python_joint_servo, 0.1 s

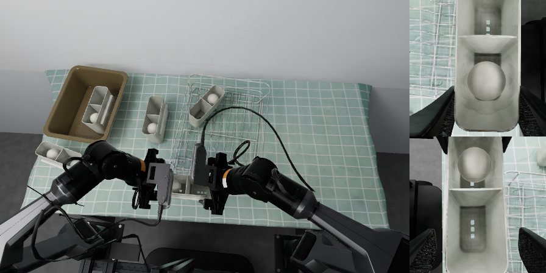R joints 56 73 -60 12 54 -36, 141 -18 223, 8 47 -88, 100 -3 8, 74. L joints -37 69 -55 -22 65 59, 144 86 214, 6 -45 -89, -100 2 -7, 51. Camera -16 -29 908, 40 3 -92, 6 -100 0
right.servo_j([0.975, 1.271, -1.048, 0.216, 0.943, -0.626])
right.gripper.move(0.074)
left.servo_j([-0.648, 1.197, -0.956, -0.393, 1.130, 1.038])
left.gripper.move(0.051)

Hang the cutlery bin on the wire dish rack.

right.servo_j([0.973, 1.273, -1.029, 0.220, 0.922, -0.635])
right.gripper.move(0.036)
left.servo_j([-0.646, 1.197, -0.956, -0.392, 1.130, 1.037])
left.gripper.move(0.036)
